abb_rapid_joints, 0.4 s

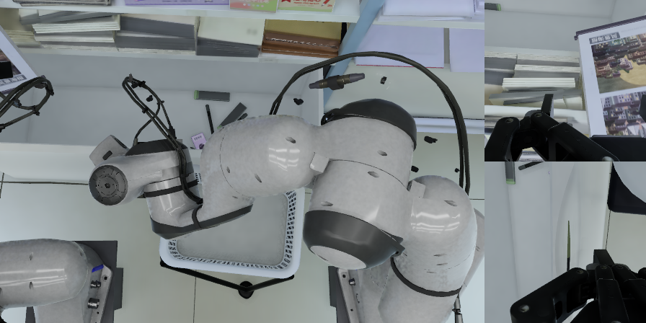R joints 54 27 16 -119 -43 143 13, 246 183 341, 30 -3 -95, -95 3 -30, 0. L joints 4 -63 8 -161 3 127 6, 348 422 675, 47 0 -88, -2 100 -1, 89. Camera -3 -8 1453, 23 -3 -97, -1 -100 3
T_ROB_R: MoveAbsJ [53.5,27.1,16.3,-119.2,-42.5,143.0,13.4], vmax, fine, tool0;
T_ROB_R: g_MoveTo 0.2;
T_ROB_L: MoveAbsJ [3.8,-62.6,8.1,-161.0,3.2,126.5,5.8], vmax, fine, tool0;
T_ROB_L: g_MoveTo 88.8;

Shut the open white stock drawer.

T_ROB_R: MoveAbsJ [53.4,32.8,9.0,-111.1,-50.8,144.4,13.4], vmax, fine, tool0;
T_ROB_R: g_MoveTo 0.4;
